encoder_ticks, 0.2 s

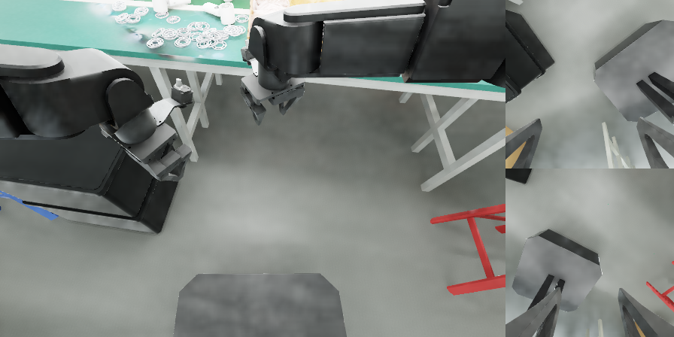R joints -81 14 98 -91 -92 -48 75, 562 -13 105, 0 0 -100, 49 -87 0, 60. L joints 85 -50 -106 127 87 40 -72, 436 196 120, 0 0 -100, -62 -79 0, 99. Torso joints 100. Base. Camera 217 26 467, 50 0 -86, 0 -100 0
1131,2212,3162,1017,1006,1505,2905,60,3010,1480,840,3488,3033,2498,1233,99,100,0,0,2048

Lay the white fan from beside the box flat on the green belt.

1130,2212,3162,1017,1006,1505,2905,60,3011,1480,840,3488,3033,2498,1233,100,100,9,-2,2051
